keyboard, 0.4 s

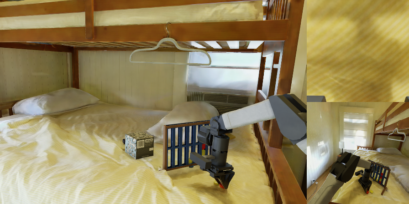R 288 457 736, -6 100 -6, -42 3 91, 28. Camera 482, 1 19 98, 100 -3 0

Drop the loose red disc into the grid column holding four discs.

> r37 w8 i5 e11 j12 x6
